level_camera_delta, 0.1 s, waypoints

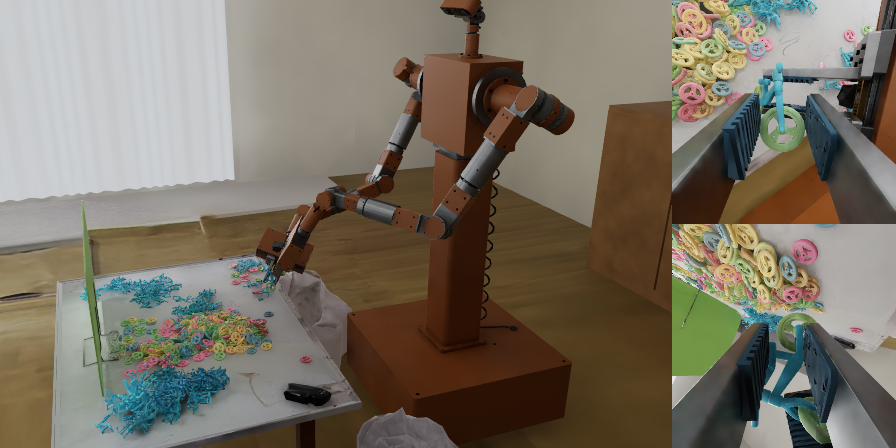R -195 816 1749, -31 47 -83, 93 33 -16, 21. L -170 777 1738, -48 83 27, 18 -21 96, 29. Camera 930, 0 34 94, 100 0 0

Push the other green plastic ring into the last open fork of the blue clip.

R511504495500498500479 L502499500500500501471
